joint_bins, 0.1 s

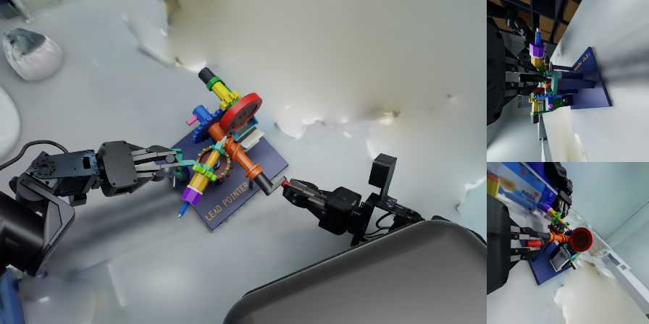R joints 42 -37 19 -123 -57 3 3, 259 -98 144, 72 60 -34, 25 -68 -69, 16. L joints -51 59 -83 -97 -139 5 45, 383 103 200, -6 -86 -51, 100 -7 1, 17. Camera 164 42 907, 23 -9 -97, -36 -93 0

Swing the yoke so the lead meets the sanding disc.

129 127 127 125 127 129 126 0 128 128 128 128 128 128 128 0
